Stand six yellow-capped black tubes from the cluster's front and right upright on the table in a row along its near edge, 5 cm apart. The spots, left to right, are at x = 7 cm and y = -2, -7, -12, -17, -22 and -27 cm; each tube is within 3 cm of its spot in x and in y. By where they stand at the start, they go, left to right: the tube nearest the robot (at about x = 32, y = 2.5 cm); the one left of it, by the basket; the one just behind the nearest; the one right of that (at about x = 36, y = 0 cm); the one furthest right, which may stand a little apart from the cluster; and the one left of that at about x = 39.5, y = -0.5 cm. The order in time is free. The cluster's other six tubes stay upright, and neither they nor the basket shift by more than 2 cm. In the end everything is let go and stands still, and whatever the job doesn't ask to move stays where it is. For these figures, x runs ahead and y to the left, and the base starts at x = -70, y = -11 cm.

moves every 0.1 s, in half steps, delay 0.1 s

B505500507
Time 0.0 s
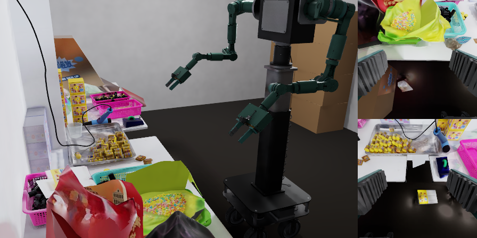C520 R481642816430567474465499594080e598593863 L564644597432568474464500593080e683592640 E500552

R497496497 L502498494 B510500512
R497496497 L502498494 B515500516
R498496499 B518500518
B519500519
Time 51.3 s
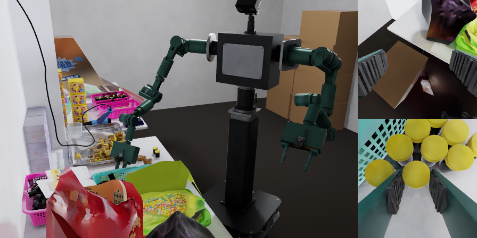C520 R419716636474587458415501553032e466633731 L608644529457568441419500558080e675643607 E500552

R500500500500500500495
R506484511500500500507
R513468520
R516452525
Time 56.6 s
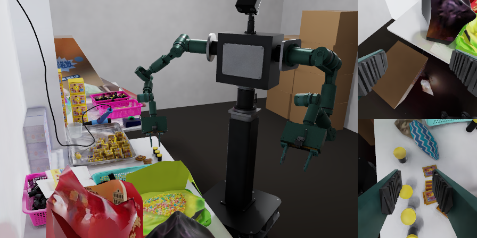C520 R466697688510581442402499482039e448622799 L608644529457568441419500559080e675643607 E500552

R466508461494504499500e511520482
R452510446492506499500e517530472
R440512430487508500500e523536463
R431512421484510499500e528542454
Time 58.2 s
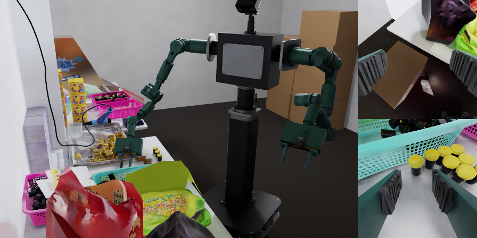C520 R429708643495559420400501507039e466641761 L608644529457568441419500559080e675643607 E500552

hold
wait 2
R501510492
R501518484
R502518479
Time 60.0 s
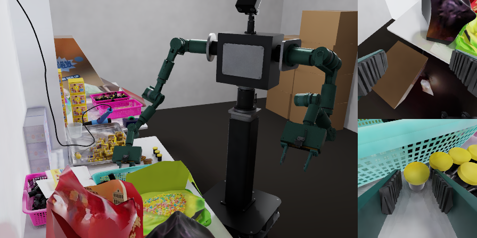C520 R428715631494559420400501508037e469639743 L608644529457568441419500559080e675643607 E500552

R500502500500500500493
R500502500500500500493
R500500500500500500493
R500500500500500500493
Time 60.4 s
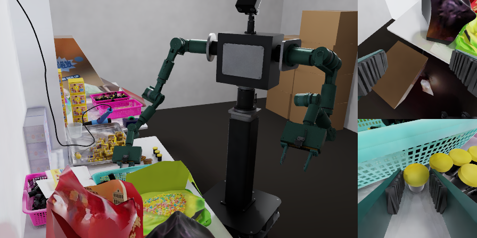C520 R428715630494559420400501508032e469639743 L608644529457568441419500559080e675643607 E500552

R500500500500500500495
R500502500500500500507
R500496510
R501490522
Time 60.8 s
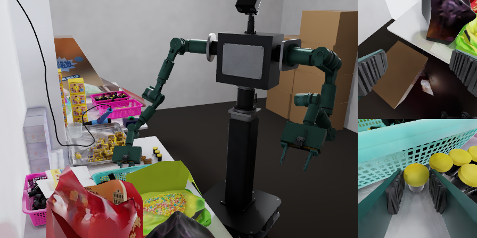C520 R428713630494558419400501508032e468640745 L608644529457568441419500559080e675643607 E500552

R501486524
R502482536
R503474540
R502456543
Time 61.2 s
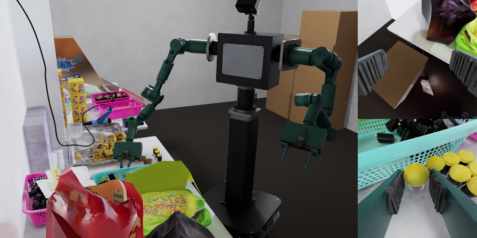C520 R428708636495558419400502508032e465640755 L608644529457568441419500558080e675643607 E500552

R503436540
R524422542501484502500
R540416547502468503500
R523454531501480502500
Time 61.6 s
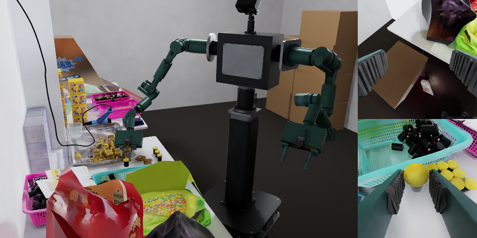C520 R434692645504559419400501496032e458637769 L608644529457568441419500558080e675643607 E500552

R504490509
hold
hold
hold
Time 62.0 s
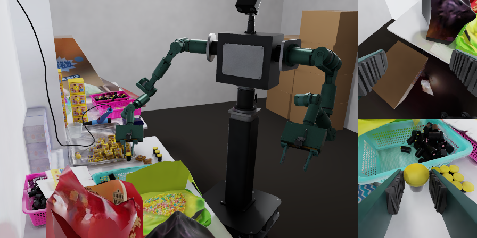C520 R433690647505558419400500495032e456636774 L608644529457568441419500559080e675643607 E500552

R512510509500496500500e504502505
R541528532503490500500e516508525
R577548563503484500500e533514551
R600558588502478499500e545514571
R614560604502476496500e553510582
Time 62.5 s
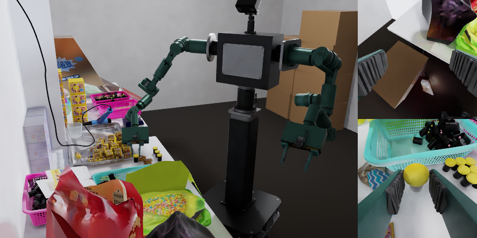C520 R448699658514560421402500482032e461637782 L609644529457568440419500558080e675643607 E500552

R613548606500478497500e553504582
R602536601499480498500e551498582
R579526583499486498500e540494565
R548514552499492498500e525494541
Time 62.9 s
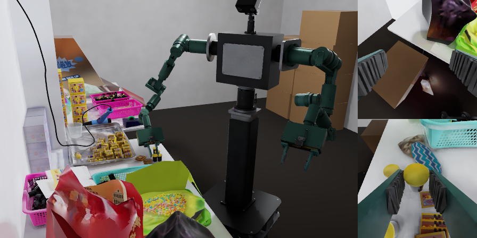C520 R470706679527559424406500467032e470638796 L609644529457568440419500558080e675643607 E500552

R518506521e509498516
R502502503
hold
hold
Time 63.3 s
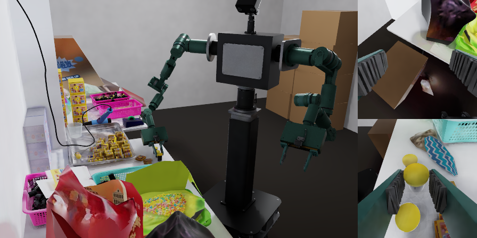C520 R472707682528559424406501466032e474637801 L608644529457568441419500559080e675643607 E500552

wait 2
R507510502
R512520503
R515522504
R515524504
R510514503
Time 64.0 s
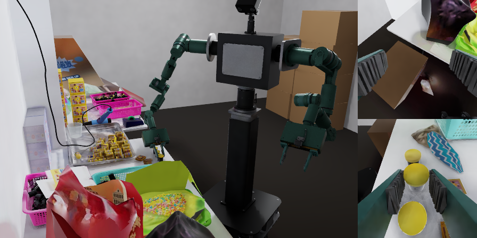C520 R475712683528559424406501466032e476638800 L608644529457568441419500559080e675643607 E500552

R506512501
R503516500
R503510500500502500514
R503502500500502500507
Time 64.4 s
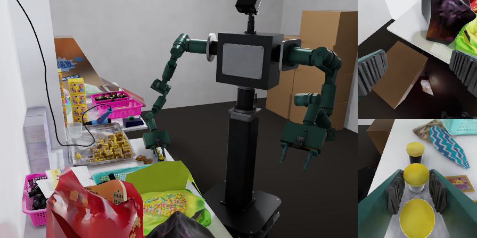C520 R475714683527559424406501467038e478639799 L608644529457568441419500559080e675643607 E500552

hold
hold
hold
hold
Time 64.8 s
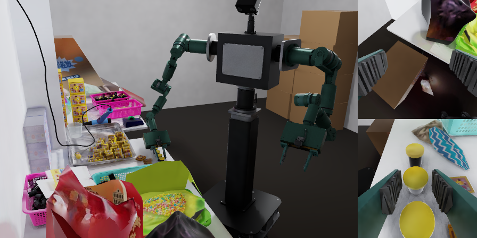C520 R475714683527559424406500467039e477638800 L608644529457568441419500559080e675643607 E500552

hold
R500470500
R500438500
R478432491508512501500
R461436481516526501500
R456434478517528502500
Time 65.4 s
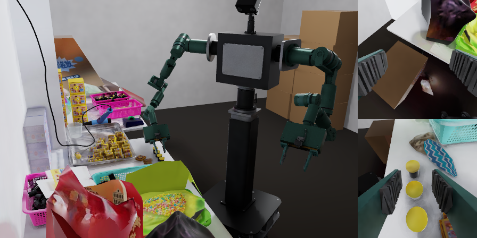C520 R472700681520563425403505478039e471635803 L608644529457568441419500559080e675643607 E500552

R455436476518530504500
R471464484509516506500
R489490496
hold
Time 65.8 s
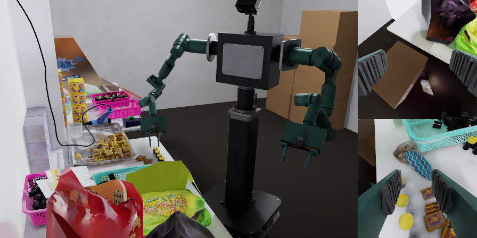C520 R466691676509568428400504491039e469635801 L608644529457568441419500558080e675643607 E500552

hold
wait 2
R492506496502502499500e498502494
R468516484503508500500e495508476
R437530469507514502500e492514456
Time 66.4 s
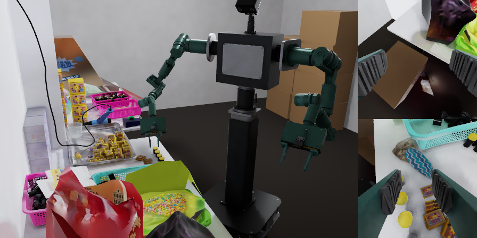C520 R464694677508570429400504493039e468636798 L608644529457568441419500559080e675643607 E500552

R413538453508518504500e487520435
R395542443510524503500e482518416
R387544439513528500500e480516403
R383538433513528500500e477510390
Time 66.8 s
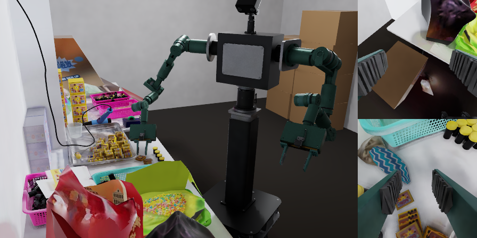C520 R442703666494576435401503512039e464639782 L608644529457568441419500559080e675643607 E500552

R389530431512528499500e475500384
R398522434513528498500e474492382
R412514439513526498500e478482387
R424504442513524498500e478476394
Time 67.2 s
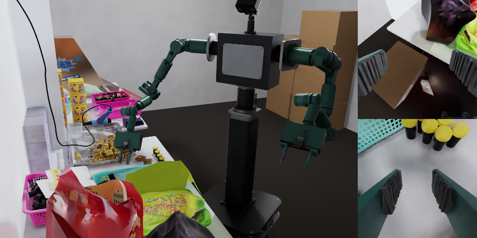C520 R420709653483582446405502533039e460637760 L608644529457568441419500559080e675643607 E500552

R441498451512520496500e482472406
R455496463509516498500e485474426
R470494473507510500500e491478447
R484494485504506499500e495486469
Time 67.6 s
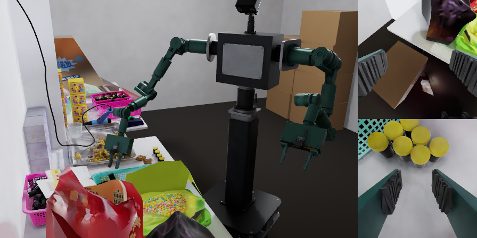C520 R410709645479587455410501544039e457633743 L608644529457568441419500558080e675643607 E500552

R495496494e497496490
hold
hold
hold
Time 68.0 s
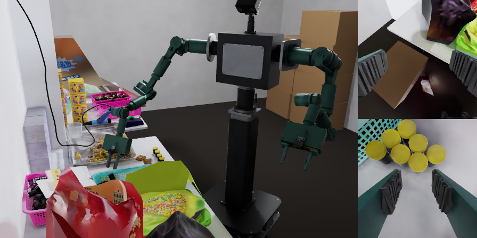C520 R409709644478587455411500545039e456631740 L608644529457568441419500558080e675643607 E500552

hold
R497512500
R497524500
R497528500
R497522500
R497516492
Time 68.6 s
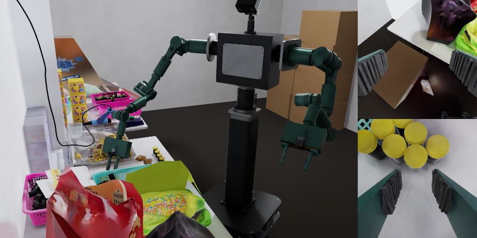C520 R408714645478587456411500545039e457631738 L608644529457568441419500558080e675643607 E500552

R494514485
R492506479
R492502479
R492498483
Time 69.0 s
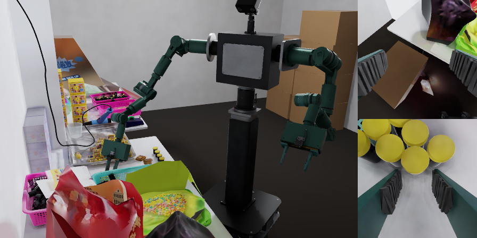C520 R407716641478587456411500545039e457629733 L608644529457568441419500558080e675643607 E500552

R494498489
R498500494499498498495
R500500497499498498495
R499500498500500500493
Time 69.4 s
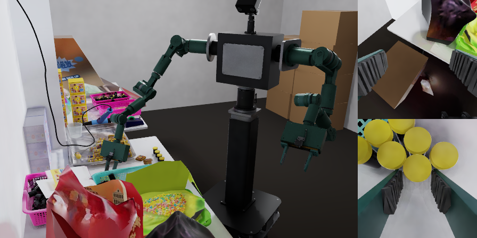C520 R407716640479587455410501544035e457628731 L608644529457568441419500558080e675643607 E500552

R500500500500500500493
R500500500500500500493
R500502500500500500493
R499500498500500500495
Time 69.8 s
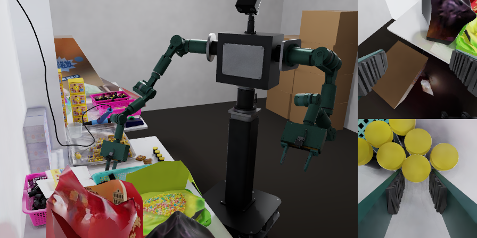C520 R407716640479587455410501544032e457628731 L608644529457568441419500558080e675643607 E500552

R500500500500500500507
R506484511
R511470522
R513454530
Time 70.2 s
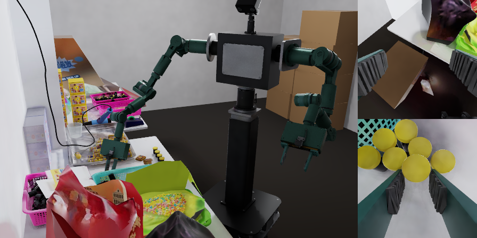C520 R408711640479586454410502544032e456629735 L609644529457568440419500558080e675643607 E500552

R514442532
R517430543501494502500
R524424549501488502500
R526422553500488500500
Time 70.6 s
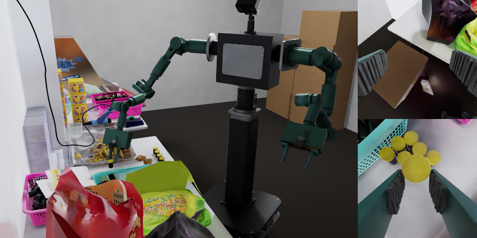C520 R412696648481587454408501540032e451631748 L609644529457568440419500558080e675643607 E500552

R526422555500488500500
R526424555500488500500
R526422555500488500500
R526422555501486502500
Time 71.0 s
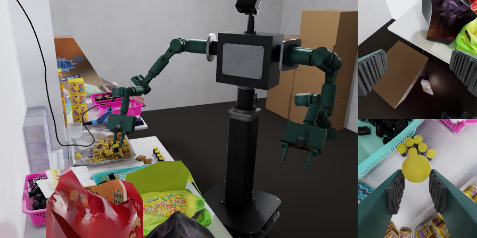C520 R418679659485586452405501532032e445628762 L609644529457568440419500558080e675643607 E500552

R525422554501486502500
R514456532500494500500
R502492509
hold
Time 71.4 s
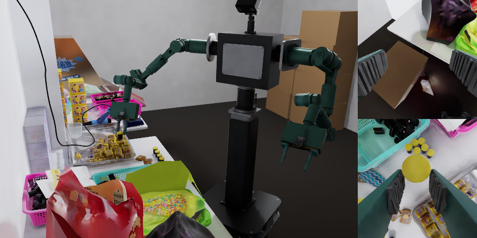C520 R421669667488586451404501526032e440623770 L608644529457568441419500558080e675643607 E500552

hold
hold
R502508503500498500500e501502504
R514526515502494499500e509508518
R530548530500490497500e519516538
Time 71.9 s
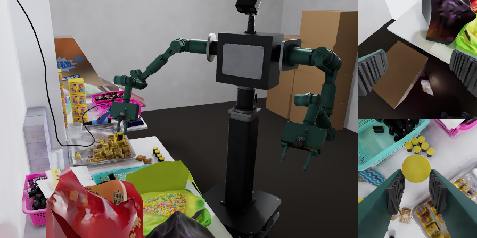C520 R422671668488587451403501524032e441624773 L608644529457568441419500558080e675643607 E500552

R543568545500486497500e529520559
R554582562500484497500e536520575
R560586578499484496500e542514591
R565588594499484496500e548506602
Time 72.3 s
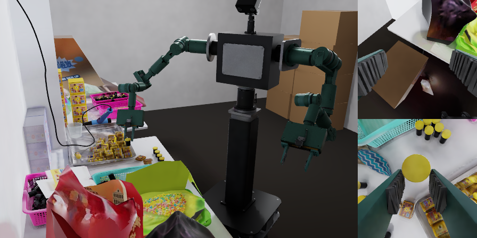C520 R433687680496586450401503513032e448627787 L609644529457568440419500558080e675643607 E500552

R565584609500486497500e552498608
R564574617500488497500e554486610
R559562620500490500500e552474608
R552550621501492502500e550464602
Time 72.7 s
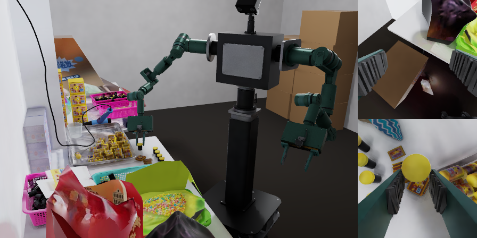C520 R446702703502586449400503502032e458625808 L609644529457568440419500558080e675643607 E500552

R543536615501492502500e544458590
R534526604501494502500e538456579
R525518588502498503500e531460562
R519510566e523466545
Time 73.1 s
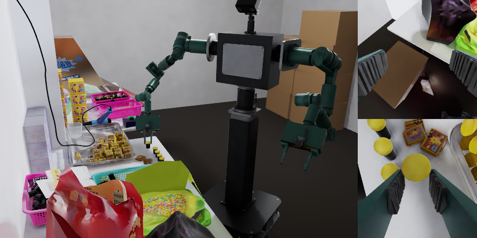C520 R453708725502586450400501498032e466617825 L608644529457568441419500558080e675643607 E500552

R511506539e513480525
R504502515e504494509
hold
hold
